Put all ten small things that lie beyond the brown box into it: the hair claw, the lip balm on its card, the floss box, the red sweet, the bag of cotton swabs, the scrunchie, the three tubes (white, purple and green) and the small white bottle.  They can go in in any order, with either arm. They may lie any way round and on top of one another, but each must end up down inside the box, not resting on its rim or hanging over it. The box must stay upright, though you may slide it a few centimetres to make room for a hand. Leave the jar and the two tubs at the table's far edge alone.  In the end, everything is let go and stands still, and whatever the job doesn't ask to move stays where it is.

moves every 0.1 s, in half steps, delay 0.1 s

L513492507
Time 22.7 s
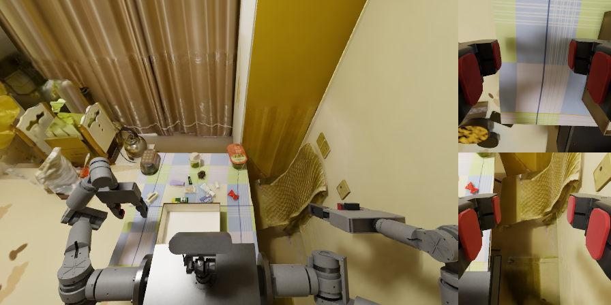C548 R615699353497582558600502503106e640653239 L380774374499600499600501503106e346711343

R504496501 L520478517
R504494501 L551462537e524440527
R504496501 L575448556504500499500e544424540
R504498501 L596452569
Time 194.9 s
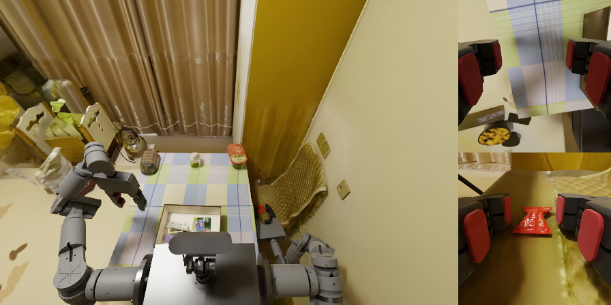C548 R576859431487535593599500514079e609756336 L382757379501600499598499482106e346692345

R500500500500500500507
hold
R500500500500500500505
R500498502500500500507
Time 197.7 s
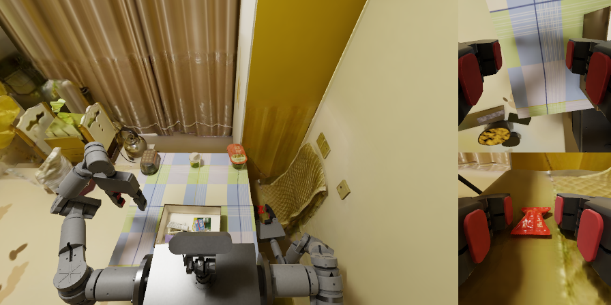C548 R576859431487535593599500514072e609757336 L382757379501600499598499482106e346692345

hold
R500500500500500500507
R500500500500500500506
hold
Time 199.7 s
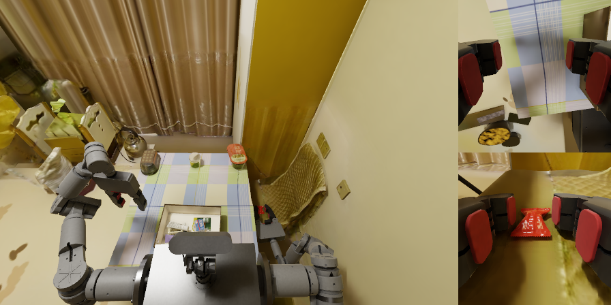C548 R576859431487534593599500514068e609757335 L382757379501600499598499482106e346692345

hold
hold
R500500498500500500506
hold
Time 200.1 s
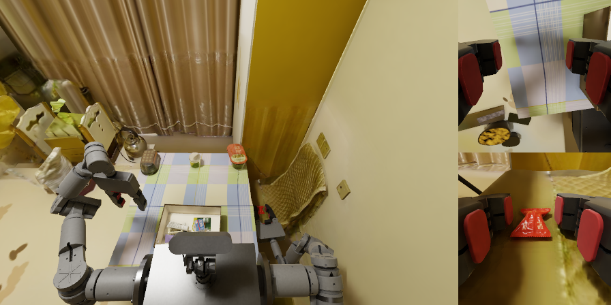C548 R576859431487534593599500514069e609757335 L382757379501600499598499482106e346692345

hold
R500500502500500500508
hold
hold
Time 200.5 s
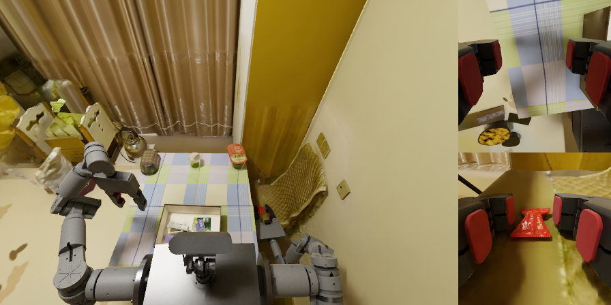C548 R576859431487534593599500514066e609757335 L382757379501600499598499482106e346692345

R500500500500500500507
hold
hold
R500500500500500500508
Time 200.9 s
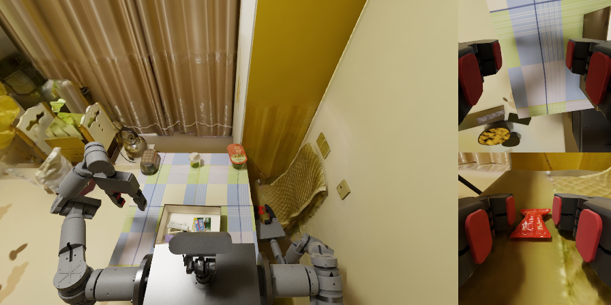C548 R576859431487534593599500514073e609757335 L382757379501600499598499482106e346692345

hold
hold
R500500500500500500510
hold
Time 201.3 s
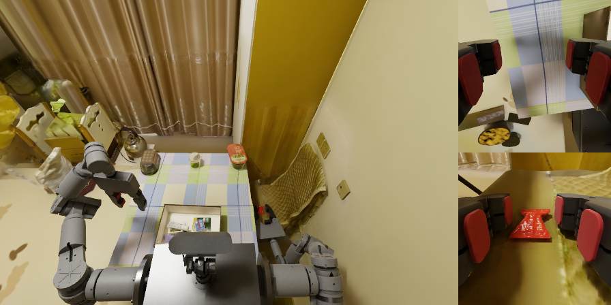C548 R576859431487534593599500514072e609757335 L382757379501600499598499482106e346692345

hold
R500500500500500500510
hold
hold
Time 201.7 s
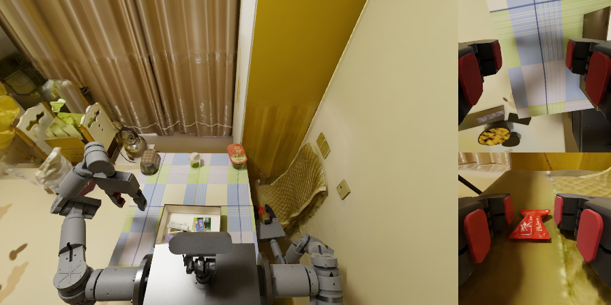C548 R576859431487534593599500514065e609757335 L382757379501600499598499482106e346692345

R500500500500500500507
R500500500500500500506
hold
R500500500500500500505
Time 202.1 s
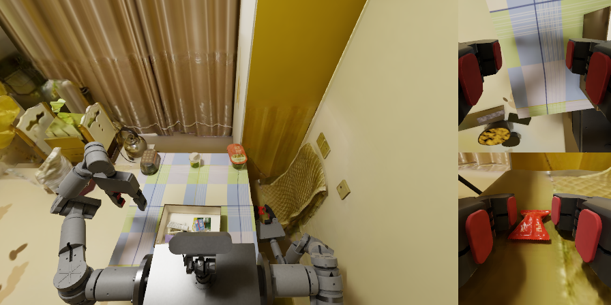C548 R576859431487534593599500514064e609757335 L382757379501600499598499482106e346692345

R500500500500500500509
hold
hold
R500500500500500500510
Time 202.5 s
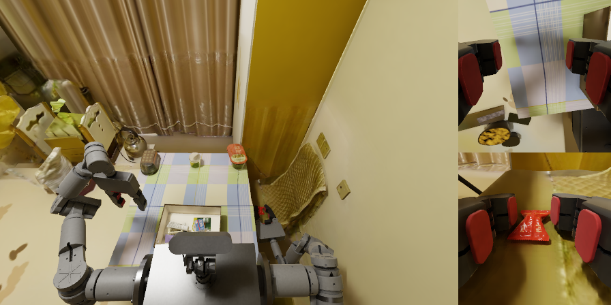C548 R576859431487534593599500514067e609757335 L382757379501600499598499482106e346692345

hold
hold
R500500498498500500508
hold
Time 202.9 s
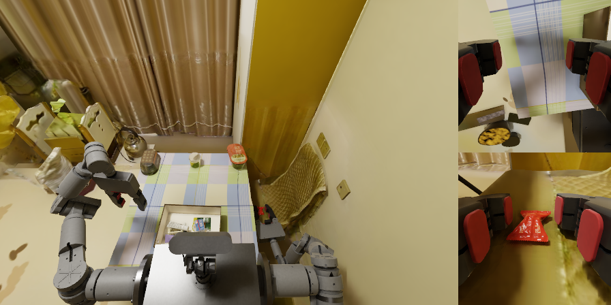C548 R576859431487535593599500514070e609757335 L382757379501600499598499482106e346692345

hold
R500502500500500500508
hold
hold
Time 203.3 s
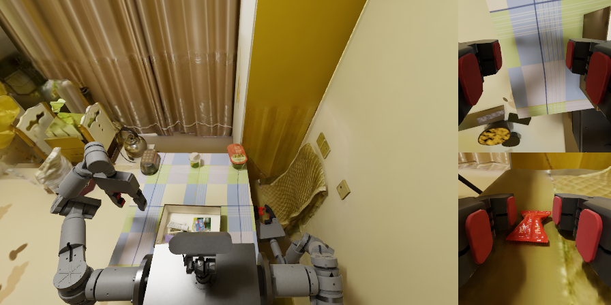C548 R576859431487535593599500514065e609756336 L382757379501600499598499482106e346692345

R500500500500500500508
hold
R500500502500500500506
hold
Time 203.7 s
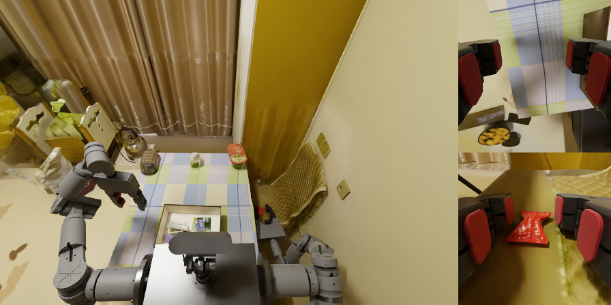C548 R576859431487535593599500514067e609756336 L382757379501600499598499482106e346692345

hold
R500500498500500500507
hold
R500500500500500500507
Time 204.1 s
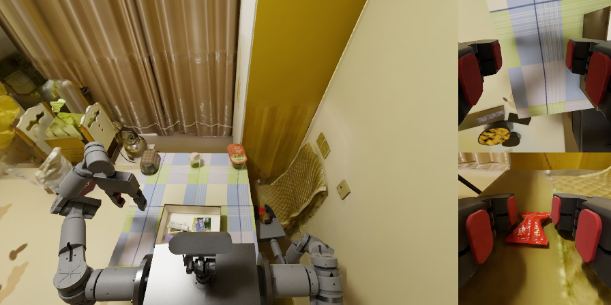C548 R577859431487535593599500514068e609756336 L382757379501600499598499482106e346692345

hold
hold
R500500500500500500508
R500500500500500500506
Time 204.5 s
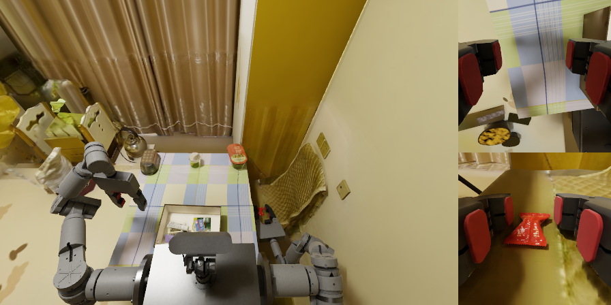C548 R576859431487535593599500514073e609756336 L382757379501600499598499482106e346692345

hold
R500500500500500500506
R500500500500500500507
hold
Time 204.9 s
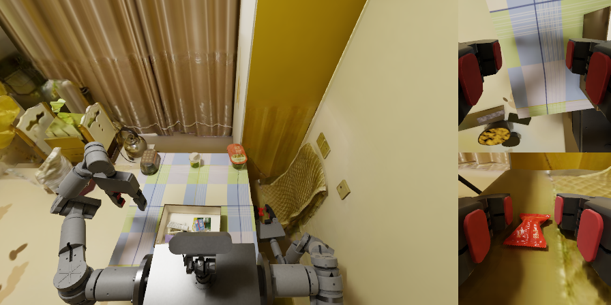C548 R576859431487535593599500514063e609756336 L382757379501600499598499482106e346692345

hold
R500500500500500500508
hold
hold
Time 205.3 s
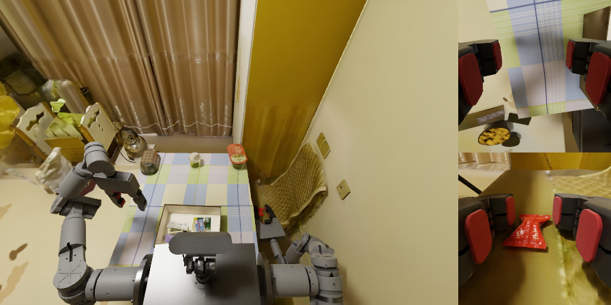C548 R576859431487535593599500514064e609756336 L382757379501600499598499482106e346692345

R501500496500500500514
R502502490
R500502490
R500502490500500500508
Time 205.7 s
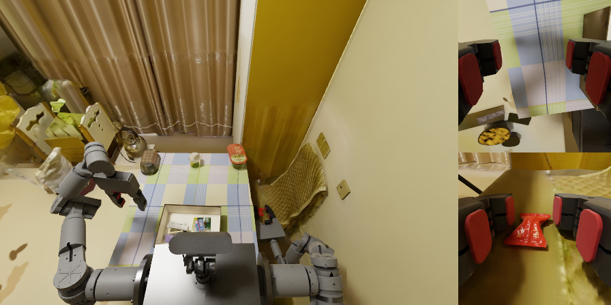C548 R576859430487535593599500514076e609757335 L382757379501600499598499482106e346692345

R500502490
R499502487
R500502492
hold
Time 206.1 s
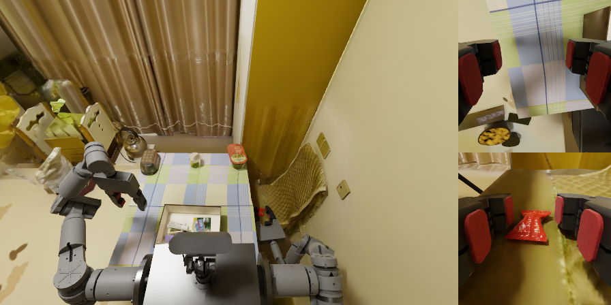C548 R577859428487535593599500513075e609757335 L382757379501600499598499482106e346692345

hold
hold
hold
hold
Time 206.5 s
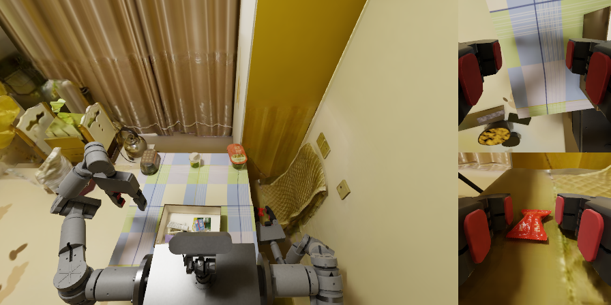C548 R576859428487535593599500514074e609757335 L382757379501600499598499482106e346692345

hold
R499500496
R499500489
R499500487
R501500488
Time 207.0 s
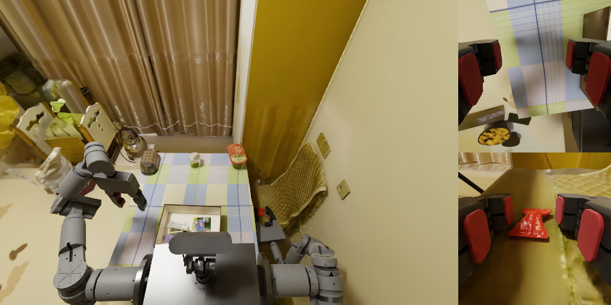C548 R576859426487534593599500514074e609758334 L382757379501600499598499482106e346692345

R501500486
R499500485
R499500494
hold
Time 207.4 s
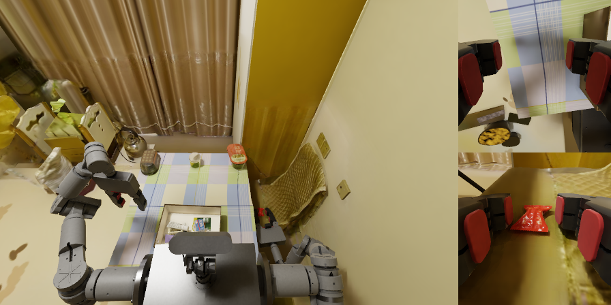C548 R576859424487535593599500514074e610758334 L382757379501600499598499482106e346692345

hold
hold
R500500500500500500488
R500502502500500500488
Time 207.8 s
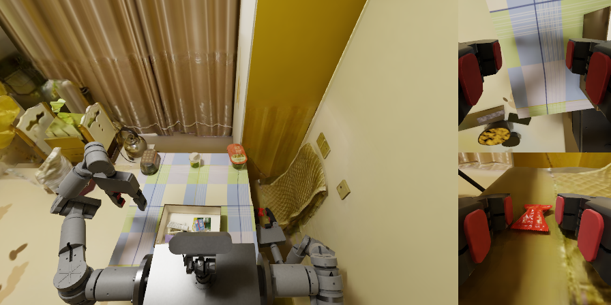C548 R576859424487535593599500514065e610758333 L382757379501600499598499482106e346692345

hold
hold
hold
hold
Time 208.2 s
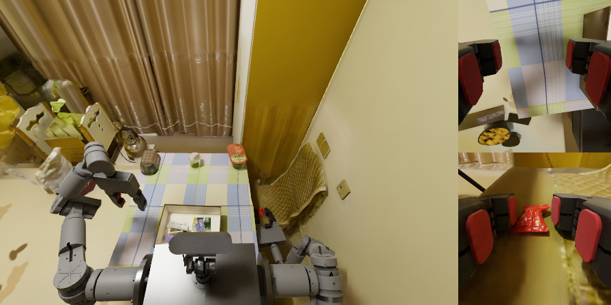C548 R576859424487534593599500514059e610758333 L382757379501600499598499482106e346692345

hold
hold
hold
hold
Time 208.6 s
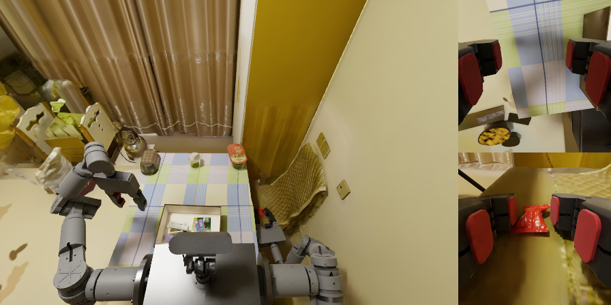C548 R576860424487535593599500514060e610758333 L382757379501600499598499482106e346692345

R500500502500500500505
hold
hold
hold
R500500500500500500494
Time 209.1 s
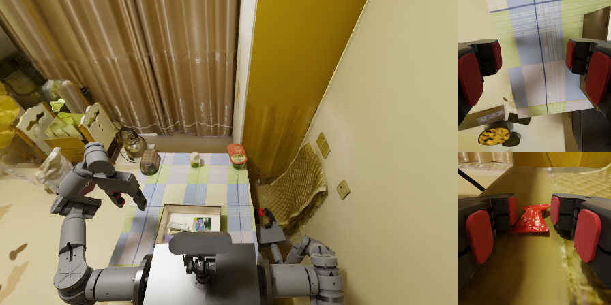C548 R576860424487535593599500514060e610758333 L382757379501600499598499482106e346692345

R500500502500500500494
hold
R500502502500500500505
hold
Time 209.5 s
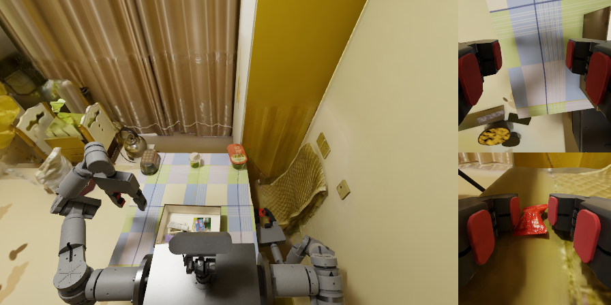C548 R576860424487535593599500514051e610758334 L382757379501600499598499482106e346692345

hold
hold
hold
hold
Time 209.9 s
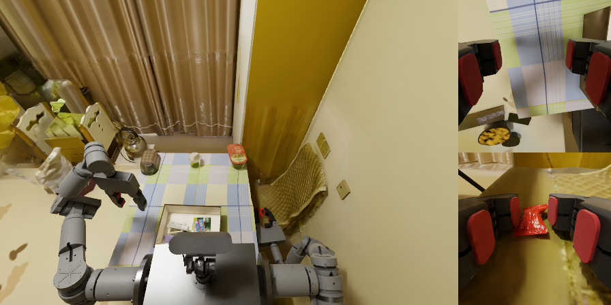C548 R576860425487534593599500514052e609758333 L382757379501600499598499482106e346692345

hold
hold
hold
hold
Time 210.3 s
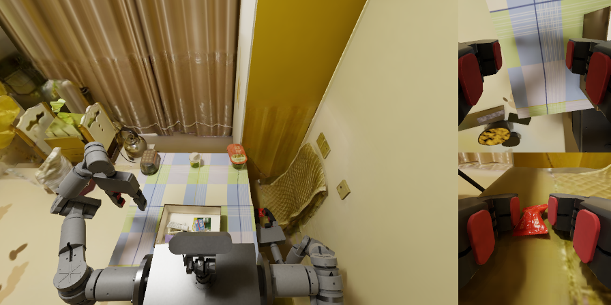C548 R576860425487534593599500514051e609758333 L382757379501600499598499482106e346692345

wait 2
R500500500500500500493
R500500498500500500493
R500500498500500500506
hold
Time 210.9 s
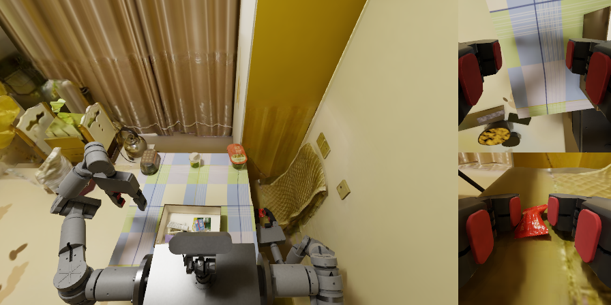C548 R576860425487534593599500514043e609758333 L382757379501600499598499482106e346692345

hold
hold
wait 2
R500498500
R502494500
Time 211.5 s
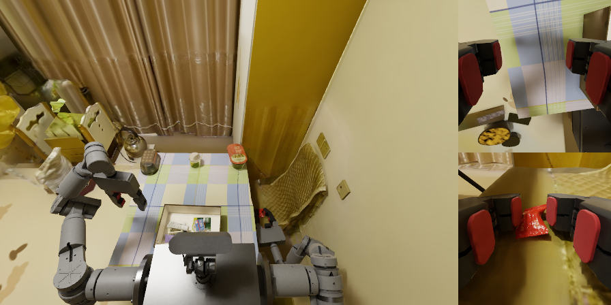C548 R576860424487534593599500514042e609758333 L382757379501600499598499482106e346692345

R502490500
R500488500
R500486502
R500484502
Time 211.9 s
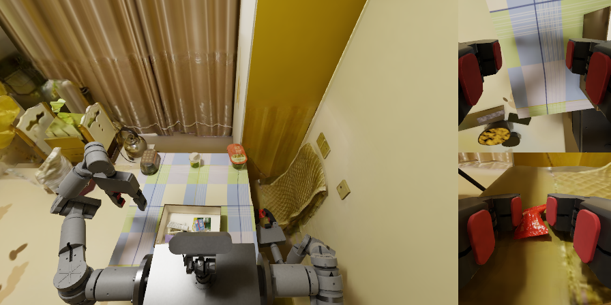C548 R576859423487536592599500514042e610757334 L382757379501600499598499482106e346692345

R501486502
R501486502
R501492502
R501496502
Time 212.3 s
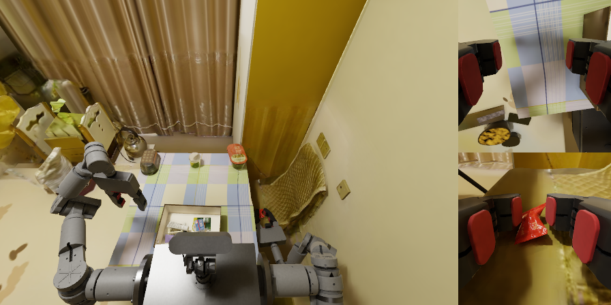C548 R576857423487536592599500514042e612756336 L382757379501600499598499482106e346692345

hold
hold
R502498500502500500495
R502500500502500500495
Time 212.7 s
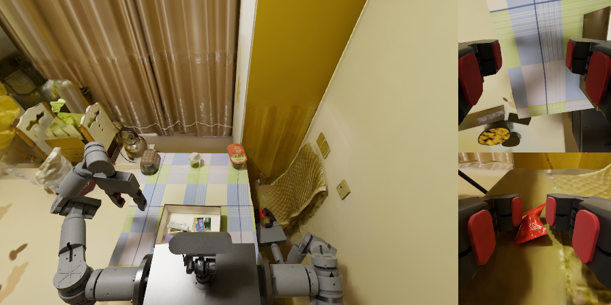C548 R576857423487535593599500514034e612756336 L382757379501600499598499482106e346692345

R500498500
hold
R500500500500500500505
R500500500500500500509
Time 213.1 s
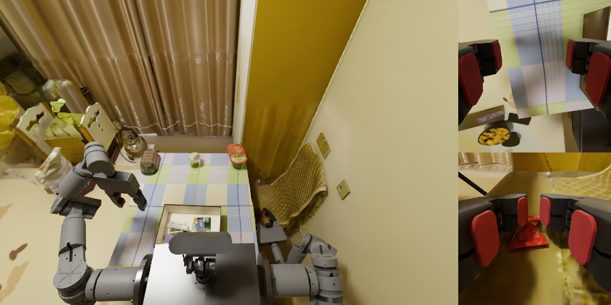C548 R577856424487535593599500514038e612756336 L382757379501600499598499482106e346692345

hold
R500498502500500500505
R500500500500500500509
hold
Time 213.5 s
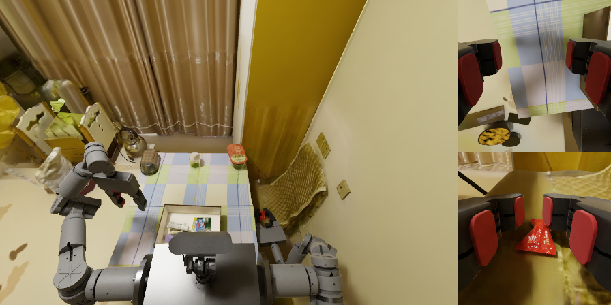C548 R576856423487535593599500514036e612756335 L382757379501600499598499482106e346692345

hold
R500498502500500500514
hold
hold
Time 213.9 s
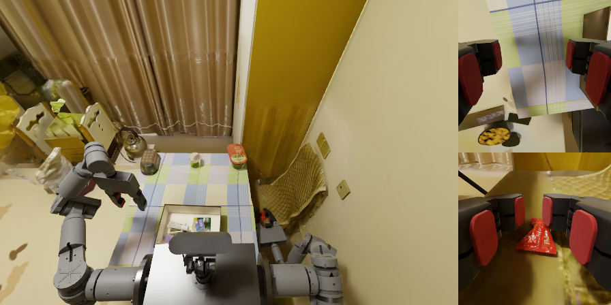C548 R576857423487535593599500514017e612756335 L382757379501600499598499482106e346692345

R500500500500500500513
R500500500500500500509
hold
R500500500500500500510
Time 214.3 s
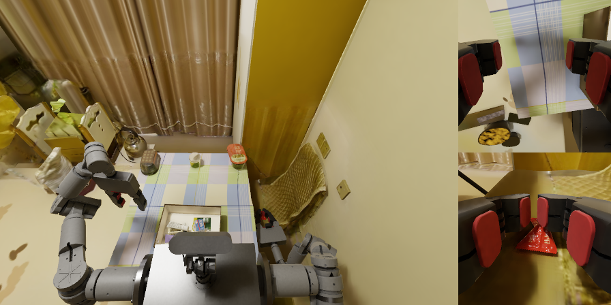C548 R576857423487535593599500514027e612756335 L382757379501600499598499482106e346692345

R500500500500500500510
hold
R500500500500500500510
R500500500500500500510
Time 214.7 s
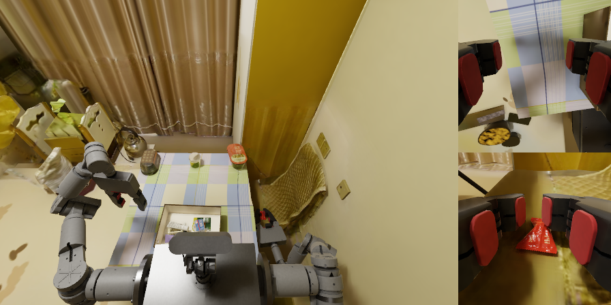C548 R576857423487535593599500514036e612756335 L382757379501600499598499482106e346692345

hold
R500500500500500500510
R500500500500500500510
hold
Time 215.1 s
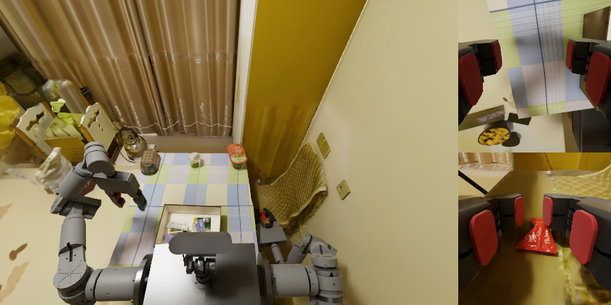C548 R576857423487535593599500514020e612756335 L382757379501600499598499482106e346692345

R500500500500500500510
R500500500500500500510
hold
R500500500500500500509
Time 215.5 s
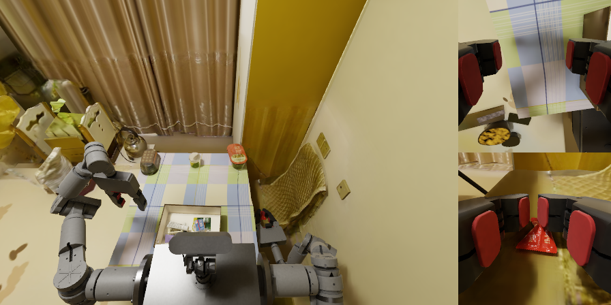C548 R576857423487535593599500514026e612756335 L382757379501600499598499482106e346692345

R500500500500500500510
hold
R500500500500500500505
R500500500500500500515
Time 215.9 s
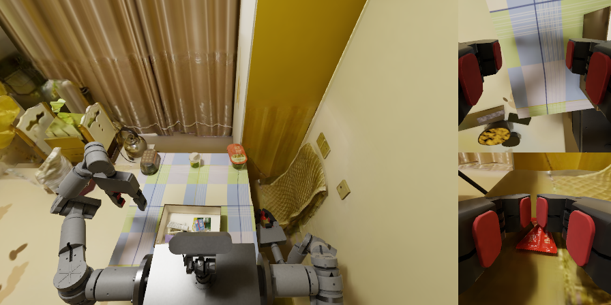C548 R576857423487535593599500514027e612756335 L382757379501600499598499482106e346692345

hold
hold
R500500500500500500518
hold
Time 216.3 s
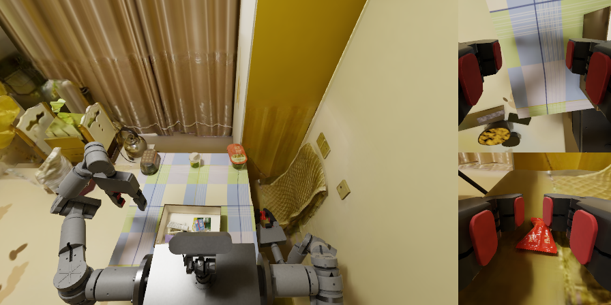C548 R576857423487535593599500514035e612756335 L382757379501600499598499482106e346692345

hold
R500500500500500500517
hold
hold
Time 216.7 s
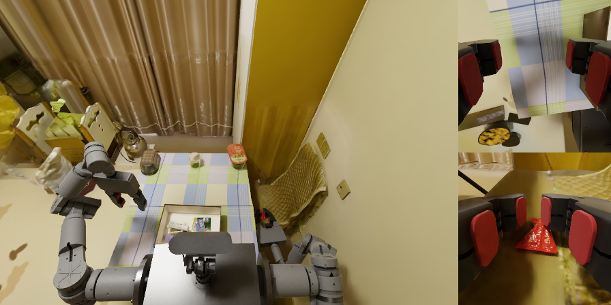C548 R576857423487535593599500514013e612756335 L382757379501600499598499482106e346692345

R500500500500500500519
hold
hold
R500500500500500500513
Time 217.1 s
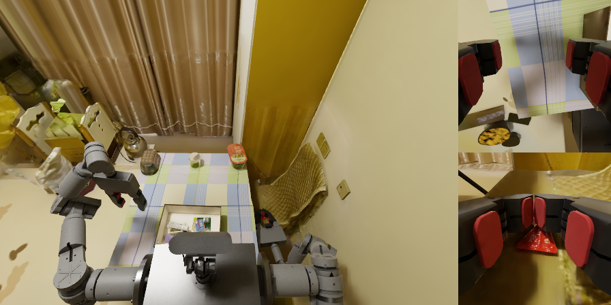C548 R576857423487535593599500514037e612756335 L382757379501600499598499482106e346692345

hold
hold
R502500500500500500514
hold
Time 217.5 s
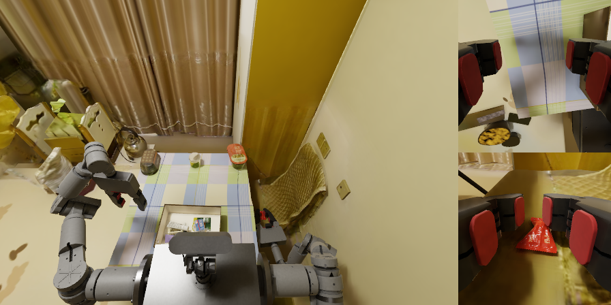C548 R576857423487535593599500514037e612756335 L382757379501600499598499482106e346692345

hold
R498500500500500500512
R500500500500500500509
hold
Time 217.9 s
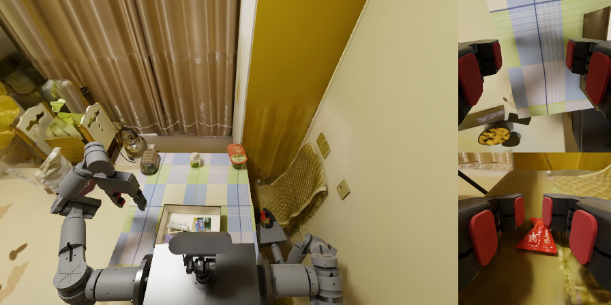C548 R576857423487535593599500514028e612756335 L382757379501600499598499482106e346692345

R500500500500500500511
R500500500500500500511
hold
R506498493500500500540
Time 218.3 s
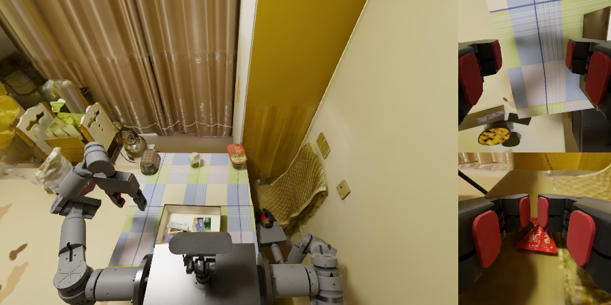C548 R576857423487535593599500514027e612756335 L382757379501600499598499482106e346692345

R510496486500500500540
R518502478500500500530
R522508470500500500526
R515512479500500500507
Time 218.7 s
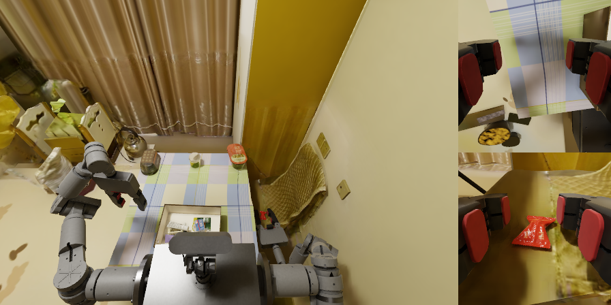C548 R579857420487535593599500514085e613756335 L382757379501600499598499482106e346692345

R507514489
R501512496
R500510498500500500506
R500506500
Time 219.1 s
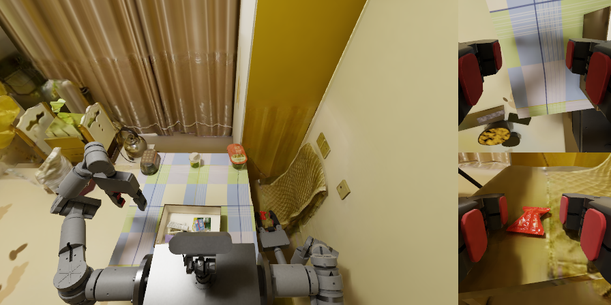C548 R581859418487535593599499514089e613758332 L382757379501600499598499482106e346692345

R498506500
R498504500500500500507
hold
hold
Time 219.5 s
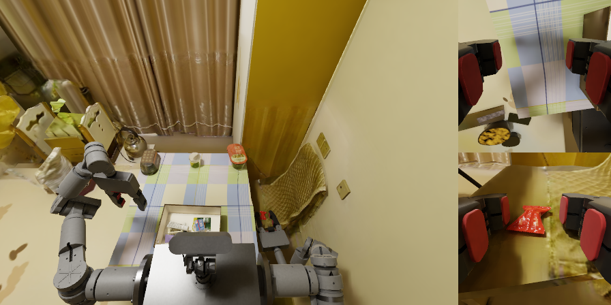C548 R581859418487534593599500514086e613759332 L382757379501600499598499482106e346692345

hold
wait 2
R500500500500500500488
R500500500500500500487
R500502500
